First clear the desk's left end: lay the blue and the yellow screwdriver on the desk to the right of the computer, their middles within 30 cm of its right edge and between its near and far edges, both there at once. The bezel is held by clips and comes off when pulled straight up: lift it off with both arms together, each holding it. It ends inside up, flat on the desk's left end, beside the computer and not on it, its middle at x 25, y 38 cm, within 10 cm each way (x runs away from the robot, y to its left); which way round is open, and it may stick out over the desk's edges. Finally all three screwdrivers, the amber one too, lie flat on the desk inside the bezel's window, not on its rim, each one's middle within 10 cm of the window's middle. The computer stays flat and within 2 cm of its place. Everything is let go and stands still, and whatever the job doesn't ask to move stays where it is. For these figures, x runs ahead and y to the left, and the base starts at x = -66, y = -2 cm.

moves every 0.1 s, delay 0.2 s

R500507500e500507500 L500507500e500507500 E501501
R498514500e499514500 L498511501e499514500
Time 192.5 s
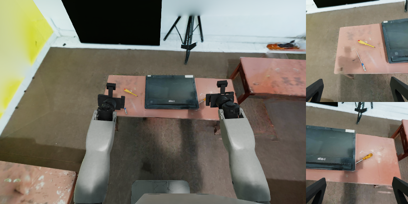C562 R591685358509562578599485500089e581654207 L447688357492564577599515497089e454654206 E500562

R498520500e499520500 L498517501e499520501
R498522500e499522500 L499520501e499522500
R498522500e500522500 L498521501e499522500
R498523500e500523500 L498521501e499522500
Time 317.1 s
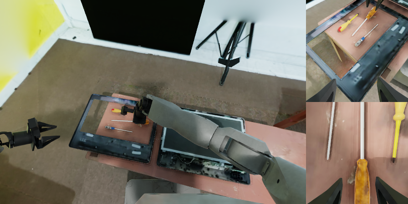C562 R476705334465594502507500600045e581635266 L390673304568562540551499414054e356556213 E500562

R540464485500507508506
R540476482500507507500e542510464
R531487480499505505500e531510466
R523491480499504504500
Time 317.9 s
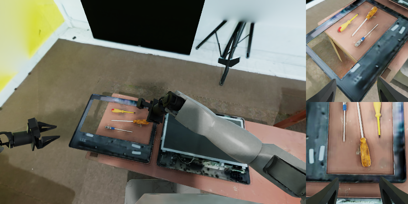C562 R494682327452587509519500598055e604637253 L390673304568562540551499414054e356556213 E500562

hold
hold
hold
hold
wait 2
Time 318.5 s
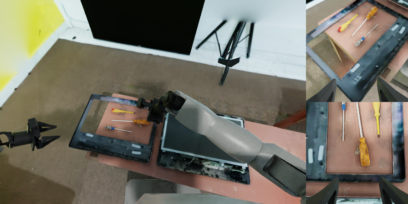C562 R495682327452587510519500598055e604637253 L390673304568562540551499414054e356556213 E500562

hold
hold
hold
hold
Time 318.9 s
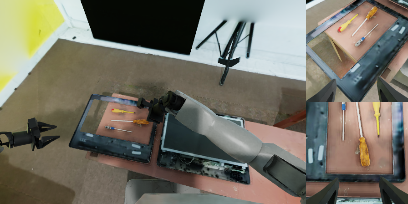C562 R495682327452587510519500598055e604637253 L390673304568562540551499414054e356556213 E500562

hold
hold
hold
hold
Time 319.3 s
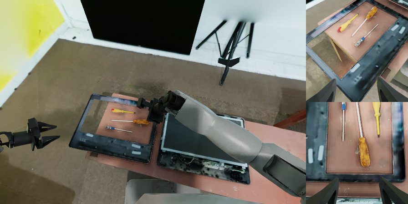C562 R495682327452587510519500598055e604637253 L390673304568562540551499414054e356556213 E500562

hold
hold
hold
hold
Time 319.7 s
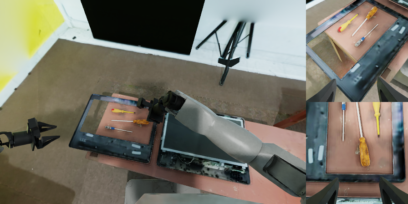C562 R495682327452587510519500598055e604637253 L390673304568562540551499414054e356556213 E500562

done
